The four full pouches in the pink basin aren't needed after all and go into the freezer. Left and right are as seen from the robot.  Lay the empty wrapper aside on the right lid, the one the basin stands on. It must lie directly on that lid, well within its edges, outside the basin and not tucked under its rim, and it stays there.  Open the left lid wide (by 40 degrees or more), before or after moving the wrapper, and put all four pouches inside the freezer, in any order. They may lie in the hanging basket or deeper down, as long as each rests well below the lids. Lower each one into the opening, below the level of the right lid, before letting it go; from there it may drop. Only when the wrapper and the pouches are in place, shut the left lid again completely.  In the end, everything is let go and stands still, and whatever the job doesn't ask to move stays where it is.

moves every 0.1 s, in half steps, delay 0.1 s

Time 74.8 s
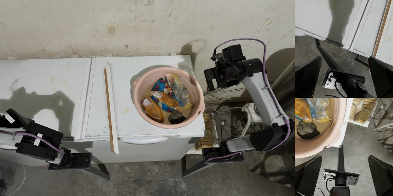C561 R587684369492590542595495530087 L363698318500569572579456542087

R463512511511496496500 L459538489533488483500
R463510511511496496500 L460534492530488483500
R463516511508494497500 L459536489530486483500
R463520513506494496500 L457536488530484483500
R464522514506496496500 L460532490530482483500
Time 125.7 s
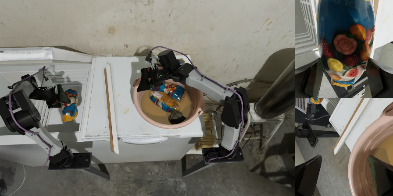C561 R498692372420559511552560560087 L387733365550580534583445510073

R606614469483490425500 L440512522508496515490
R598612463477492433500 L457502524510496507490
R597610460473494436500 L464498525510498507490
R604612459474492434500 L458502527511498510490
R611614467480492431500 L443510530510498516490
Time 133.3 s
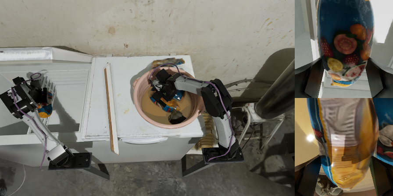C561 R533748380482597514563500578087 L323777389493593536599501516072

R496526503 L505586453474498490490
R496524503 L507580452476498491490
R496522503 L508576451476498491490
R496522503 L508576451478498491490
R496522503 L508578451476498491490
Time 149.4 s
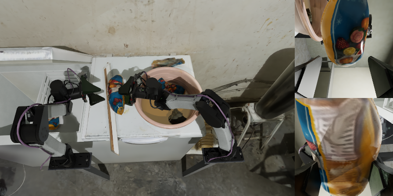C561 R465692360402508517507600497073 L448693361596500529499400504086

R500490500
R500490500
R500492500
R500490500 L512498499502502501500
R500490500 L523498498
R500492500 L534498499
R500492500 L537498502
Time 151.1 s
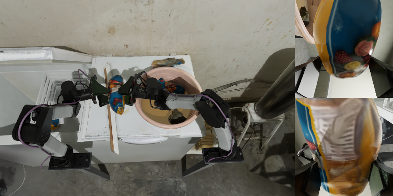C561 R465692360402508517507600497073 L461694359596500527499400504086

R500490500 L500498504502498501460
R500490500 L500498504502498501460
R500490500 L500498504502498501460
R500490500 L500498504502498501460
R500490500 L500498504
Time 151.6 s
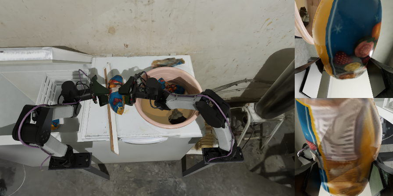C561 R465692360402508517507600497073 L461694359596500528499400504076

R500492500 L500498504
R500490500 L500498504
R501490498 L500498504
R500492500 L500498504
R500490500
R500490500
R501490498
R501492498
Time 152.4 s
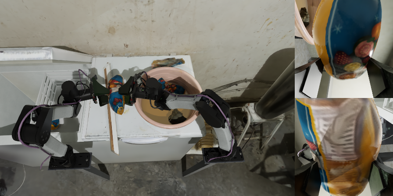C561 R465692360402508517507600497073 L461694359596501528499400504076

R500490500
R500490500
R501490498
R499490497
R500490500503500504515
R500492500503500504515
R500492500503500504513
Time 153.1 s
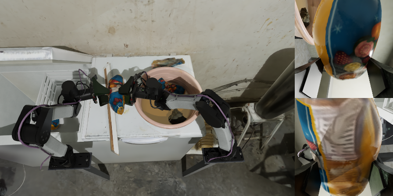C561 R465692360402507518506600497080 L462694359596501528500400504076

hold
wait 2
R529502496503498499500 L473500500502500501490
R559504493504496495500 L445504503500500504490
R574504489505494494500 L430506502
R576504499510490489500 L415514501503500512490
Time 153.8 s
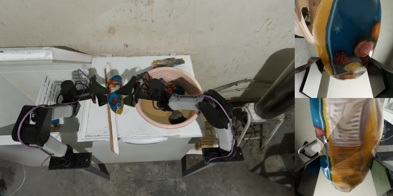C561 R470690358402506518506600499088 L458695360596502529501400506076

R571522510512488479500 L416520495505504518490
R549608508502488459500 L442504479508514515490
R516692508484490441500 L472478466513522506490
R492728507471492435500 L496464458512526497490
R486724506468494438500 L507456457511526492490
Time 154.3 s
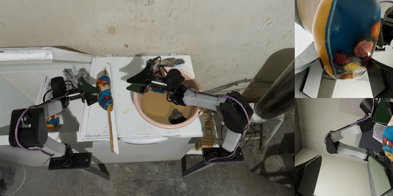C561 R483663359402484513487597522088 L443704365590517540514402510076

R484718510465498439500 L508448464511524487490
R485718513465498439500 L508440470514524485490
R485718513465500439500 L506436474516522485490
R484708515464500441500 L507440472514522485490
R484688515463500447500 L508450470510522485490
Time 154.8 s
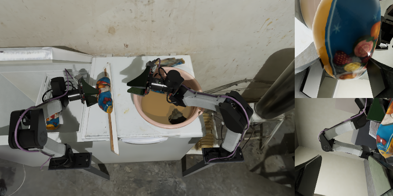C561 R483669358401489512492597522088 L443704364590518538516402508076

R488656512467500453500 L508468469502520486490
R508626515479496452500 L480498477498516499490
R528596520493490450500 L452518484498510513490
R533566520500490458500 L446528487497506516490
R535544519508486460500 L437556479488502521490
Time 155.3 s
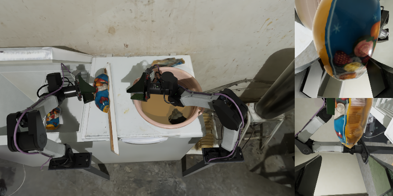C561 R484689361401511511513598517088 L440697365592517535519402497076

R537532511513482460500 L440580464478504523490
R533522505511482463500 L453574460473504518490
R541524507512482461500 L448566461475504519490
R548526506513480460500 L446558461478504518490
R544522501509482462500 L456546463477504511490
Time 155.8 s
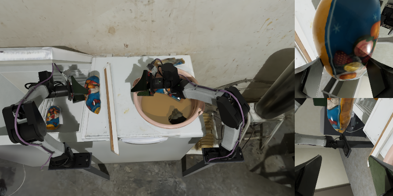C561 R489694367404527507528591531087 L425707366585537538541409496076

R548524501510482460500 L451550463477502511490
R554532499510480456500 L451552463474502512490
R546532496506482461500 L465542463474502508490
R554538499505482458500 L458546467473500509490
R558552499505482453500 L457550466474498512490
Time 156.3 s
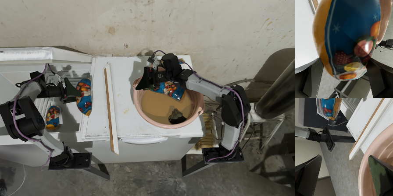C561 R495693372408540505537580548087 L413714367576551541557418497076

R554550495500484458500 L468544465473498505490
R559548497504484455500 L461552466473498509490
R566548501508484451500 L456556472474498512490
R558542499505488458500 L467548471476500508490
R564544500506488454500 L459554474476498513490
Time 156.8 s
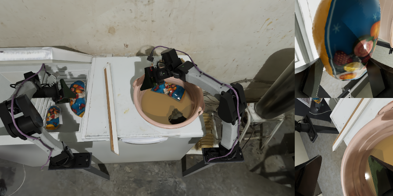C561 R501697376417556502544564563087 L400721368563565543571430501076

R573548500509488449500 L453560477479498516490
R561540498504490455500 L467554477480500510490
R570540498506488454500 L458560482480498515490
R577542502508488451500 L451564483482498520490
R569538495504490455500 L465556481481500515490
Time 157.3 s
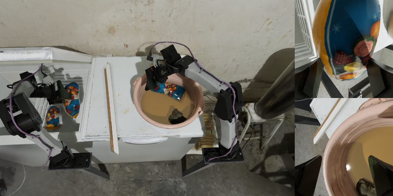C561 R507700380427568505548546575087 L390727370551575543581442505076

R574542498505490453500 L455562483482498520490
R582548500508488451500 L446568487482498524490
R572540497503492457500 L459560485482498518490
R581548503506490456500 L449566486482498523490
R587552509509488453500 L441570489483498527490
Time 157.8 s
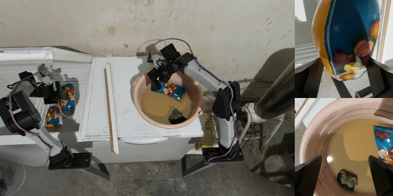C561 R515705385440579510548526584087 L380733372537582544589455509076

R576544499504492460500 L453564486483498521490
R582556500502492459500 L446566487483498525490
R589572500501492456500 L442566487484498528490
R587572495498492457500 L446564487483498527490
R587572504502492459500 L442568487483498530490
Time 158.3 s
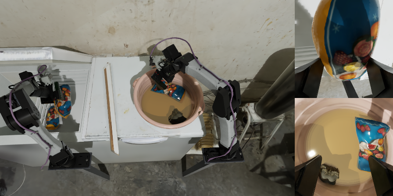C561 R523710390450585516545510589087 L373738375524587544594468512076

R583570511505492462500 L437568488483498532490
R582574513506492465500 L434566490484498532490
R576566512504494469500 L439564488485498531490
R565552509504494473500 L444556487485500526490
R553542505502496477500 L451550486486500524490
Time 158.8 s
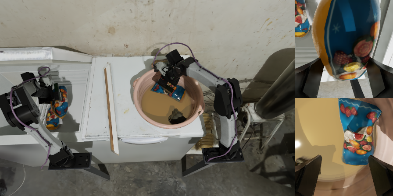C561 R535723395463591521540495592087 L364746377509590543597483515076

R547538498500496478500 L457546484485500522490
R545534495497498479500 L460542481486500520490
R542532491493500481500 L463540480486500520490
R541532489493502481500 L466540479485500517490
R541534484491502482500 L466542479485500517490
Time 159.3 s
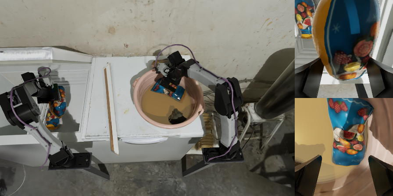C561 R539727399466591525536488593087 L360748379503590543598489516076

R542534482491502482500 L467544477483500516490
R541532484491502482500 L467542477485500517490
R537528482491502482500 L468538478485500517490
R532524480488504483500 L471534477486500515490
R529522476487504485500 L474534476485500513490
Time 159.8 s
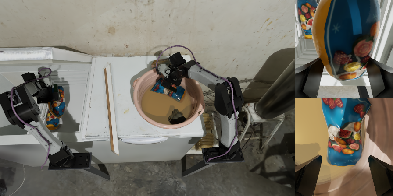C561 R541729400468591527534484593087 L358749379500590543598492517076

R528522474487504485500 L477534474485502513490
R528522474485504484500 L477534474485502513490
R528522474485504486500 L477534474485502513490
R526520473485504486500 L479530474486500511490
R525516472486504489500 L484522477488498507490
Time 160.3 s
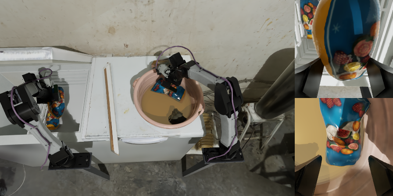C561 R542731401470591527534484592087 L357751379498591541599495516076

R521508475488504492500 L490510484493498505490
R515504478490502493500 L496504489
R510502483493502497500 L501502494
R505500489 L504502495
R503498495 L504502495
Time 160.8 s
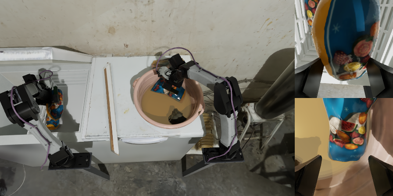C561 R545732398474594523534487593087 L354753377495592538599499516076

L504502495
L504502495
R497496501 L504502495
R497496501 L504502495
L504502495
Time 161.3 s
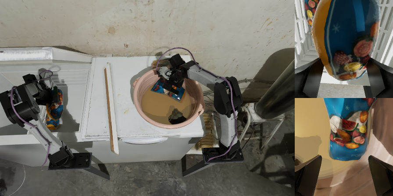C561 R545732398474594523535487593087 L354753377495592538599499516076

L504502497
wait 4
R494518508 L496526509496500498490
R490538517 L489556514494500499490
R487552523 L484570519492500498490
R483564525 L478578527491500500490
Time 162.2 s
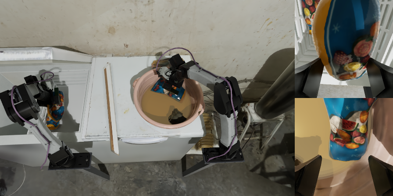C561 R545734398475594522535488593087 L355759376496594535599498516076

R479564530 L469572536495500502490
R478552532 L466558543
R476546531507500503500 L463560544499500506490
R476542531507500503500 L467562535496500505490
R475540530507500503500 L470564530494500504490
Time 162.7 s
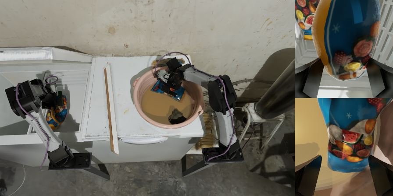C561 R544743399476595520535489593087 L352774380498595530599497517076

R476530526507498503500 L480546519494502504490
R476534526507498503500 L483538512492502503490
R476538526505498504500 L485532513495502502490
R474542525505498504500 L484530515495502502490
R474544523505498504500 L488530507493502501490
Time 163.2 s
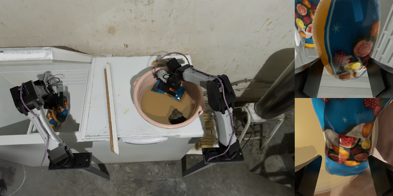C561 R544745401477595522536488593087 L349784384497596529598498517076

R476536517503498504500 L490528502491502500490
R477520516504498506500 L491524500491502500490
R478516518504498506500 L494522499491502500490
R476518517504498506500 L495520497491502500490
R476520517504498506500 L495522496491502500490
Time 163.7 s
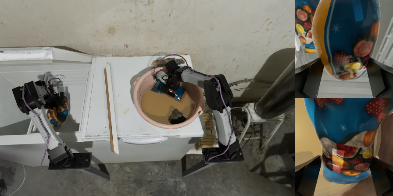C561 R543750402477595521536488592087 L347788386497596528599498517076

R476516517504498506500 L496518494491502500490
R476514517504498506500 L497514492491502500490
R476512517504498506500 L497508492491502500490
R477510516504498506500 L496504494491502500490
R477508516505498507500 L498504495491502500490
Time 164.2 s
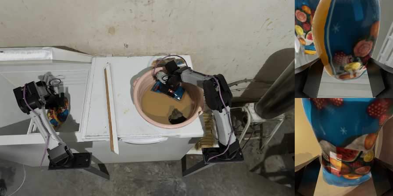C561 R543751402478595521536488592087 L347791386497596528599498517076

R477508516505496507500 L500506491491502500490
R480506515504498506500 L503506488492502498490
R483502512503498504500 L507506486492500498490
R488498507 L505504489495500497490
R490496502 L503502495
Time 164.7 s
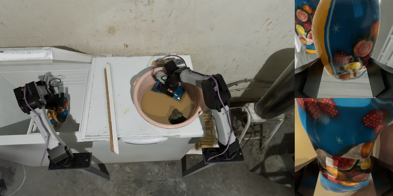C561 R542752404476594523536487592087 L346791385497597525599499516076

R495498497
R495500496 L500498504
L498498504
L498498504
hold
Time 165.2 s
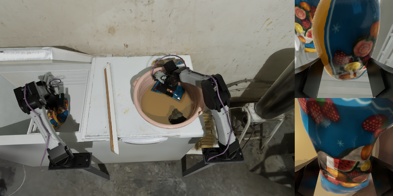C561 R541752404475594523536487593087 L347791385497597524599499516076

hold
hold
R502500501500500500460 L501498503502500501514
R502500501500500500460 L501498503502500501512
R502500501500500500460 L501500503502500501510
R502500501500500500460
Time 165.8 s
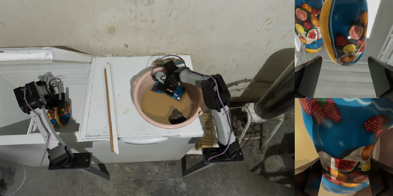C561 R540752404475594523536487593074 L346791386497597525599499516086

R502500501500500500460 L506504492
R502500501500500500460 L506504492
L505504489
R501452494498502504490 L517460479501500498500
R500404487497504505490 L526418468505500498500
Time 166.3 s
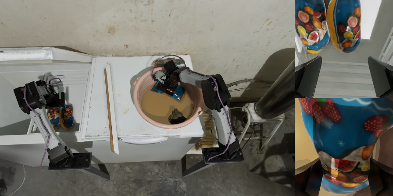C561 R540752404475594523536487593073 L346791386496597525599500516086

R495360478493506510490 L532378466511500501500
R490318475493508514490 L525356481519500502500
R486326491503506517490 L516400494515500501500
R485346504512504517490 L512458497508500497500
R483338490509508522490 L528468483503500493500
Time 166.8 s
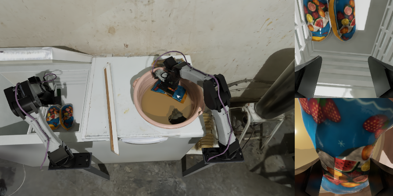C561 R540744400476596514538497592073 L349768382493594533599502516086

R486358489508508520490 L533486474498500490500
R479334474503512526490 L541446471503500488500
R480344482507510523490 L527450486506500492500
R479354492511506523490 L525466485503498490500
R471344477505512531490 L542464478500498482500
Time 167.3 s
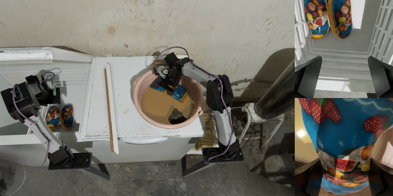C561 R539735397472596510543503590073 L352760380494593537599500515086

R476360477505510527490 L543484472495498482500
R466342459498516537490 L559458466498500477500
R472352466502512532490 L548466474499500479500
R463336453499516539490 L566460469500500471500
R466350464503512535490 L555480473497500474500
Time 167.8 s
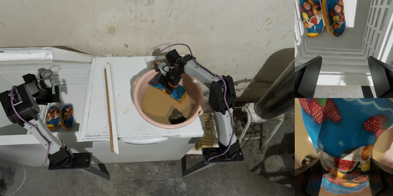C561 R537727393465594507550513586073 L356752378499592540599494515086

R460338450496516540490 L576474468497500465500
R465356457499510535490 L560484471494498471500
R463350449494514539490 L574478471496500462500
R469362458501510536490 L560486476496500471500
R463348451498512541490 L575484474496500462500
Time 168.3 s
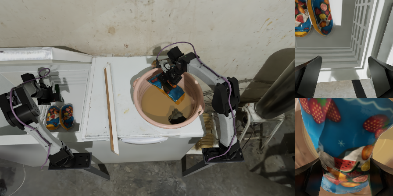C561 R533719388457590504557524579073 L364747376511590542597481515086

R470360457502508537490 L563490475494500471500
R469366454501508536490 L562488477494500471500
R463362442494510539490 L577480475496502462500
R456354430487516545490 L594470470498502454500
R464366436491512542490 L582474473497502461500
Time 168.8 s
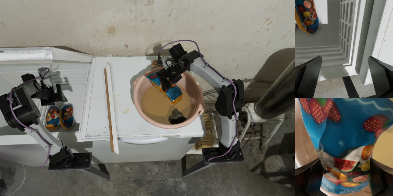C561 R529709384449586504561533572073 L372744375523587543594468514086

R468374442494508539490 L569480476496502467500
R457374446494510546490 L577474475497502461500
R446372445489516550490 L594466470497502452500
R445376449492512549490 L590466470495502455500
R431370454493514556490 L593456474497502452500
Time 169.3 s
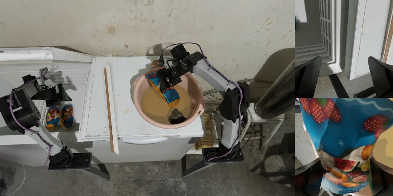C561 R525703377441581501565546560073 L382739373538581545587452511086

R421366457493516561490 L597450473496502449500
R434374466498512555490 L579460474494502457500
R444374473502506552490 L568468475493502463500
R436374476502508556490 L570460474493502459500
R424374474499512562490 L585448470495502451500
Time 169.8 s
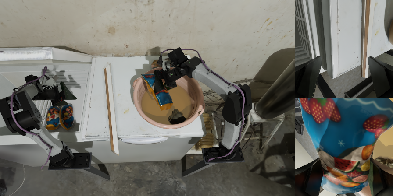C561 R517701372433574501566559546073 L393733372553571546577437509086

R433374474504508557490 L575454474494502457500
R444368478509500551490 L555466478493502468500
R460360485515496547490 L536480482492500476500
R463360489517496548490 L536482480492500476500
R444362482511502556490 L555462478492500465500
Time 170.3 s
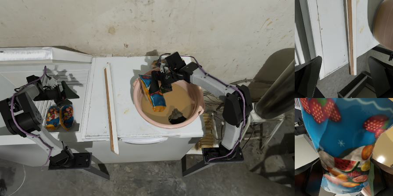C561 R511702371428569503565567536072 L400728370562563546569428507086

R450366480512502554490 L553464477491502467500
R433364474507504559490 L567448477493502459500
R442358477511500556490 L553460477492502465500
R451352486517498553490 L542470478492500472500
R467348491520494550490 L529480481491500478500
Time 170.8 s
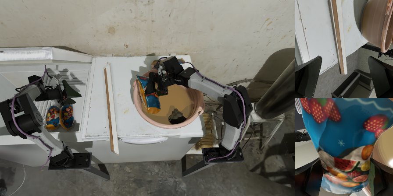C561 R505704369423564504563573526072 L406723370569555546560420505086

R474350494522494546490 L525488481491500482500
R478354491523492544490 L524490483490500484500
R480356490524492543490 L522490482490502484500
R473360487520494545490 L527482484493502481500
R450378485512500548490 L543462485497502474500
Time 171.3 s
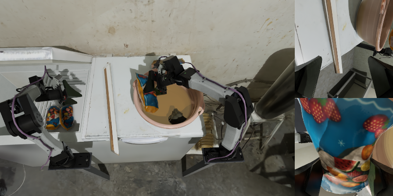C561 R504699369420559506559577525072 L408721368572552545555417507086

R426408482503508550490 L555444487499502466500
R424436483499510544490 L554440490500502467500
R417448484496514545490 L552432494502502463500
R410446497495520547490 L554430495503500461500
R413444514500524547490 L547436498504500464500
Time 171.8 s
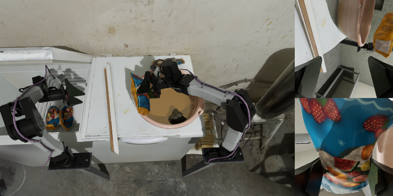C561 R494693361411545505546588516072 L418712365582538543538408508086

R406450519500528547490 L549432504508500464500
R404462525498530546490 L544430510510500465500
R408472525497530543490 L542432509509500467500
R432468530502526537490 L523446516511500477500
R442458532507526537490 L518454522511500481500
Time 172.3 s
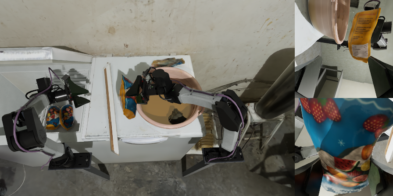C561 R479695357406534510534594502072 L429701362588519543516402510086

R448446535510526538490 L518462527512500484500
R445440536512526539490 L523466522511500486500
R449442531513524537490 L518464522514498489500
R454442527512522535490 L513462524518496491500
R459438529514520536490 L509468522519496493500
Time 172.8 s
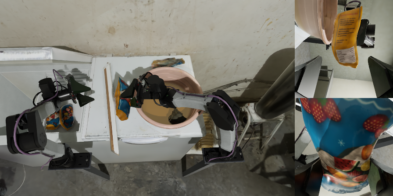C561 R473698356406530515530595494072 L434697363590509542504401511086

R462434533516520536490 L509474522516496494500
R463430535516520536490 L509482522513496495500
R461428535518520537490 L509488522512494494500
R464426534518520536490 L506492520509494495500
R468420534520518536490 L501496521508492497500
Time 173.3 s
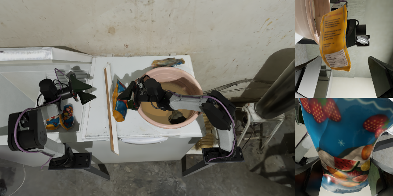C561 R470701356406529516528596489072 L437693364591503541500400507086

R473414534521516535490 L497498521509490500500
R476410537523516535490 L497502521508490502500
R476410535523516535490 L497504521508490502500
R476410535523516535490 L497506521508490502500
R477412533521514535490 L498506519506492501500
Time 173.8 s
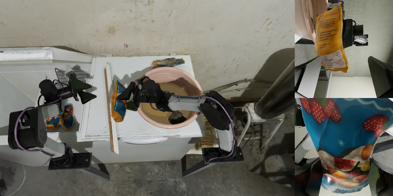C561 R468702356406528519526596489072 L437692364592501540498400506086

R481416526520510532490 L498504514504494500500
R486422520517508528490 L497500510504494500500
R490434511515504525490 L497498505
R493448505513502519490
R495462502508500515490
